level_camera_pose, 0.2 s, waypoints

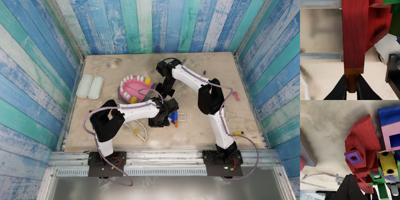R 44 850 491, -31 91 -29, 88 15 -45, 0. L 26 883 351, 0 100 8, 100 0 1, 12. Camera 924, -2 86 50, 100 2 0
R511713373469591471588515455000 L506721338500600508600500501012

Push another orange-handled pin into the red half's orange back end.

R512711379467592481587522455000 L508722334501600503600499491005
